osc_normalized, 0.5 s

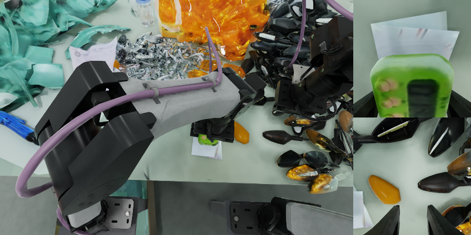R 278 -268 143, 15 -4 -99, -22 -97 0, 26. L 223 -80 60, -1 1 -100, -14 -99 -1, 64. Camera 53 5 567, 41 3 -91, 4 -100 -2

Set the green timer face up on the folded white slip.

[0.000, 0.000, 0.000, 0.000, 0.000, 0.000, 0.43, -0.001, -0.002, -0.205, 0.000, 0.000, 0.000, -0.31]
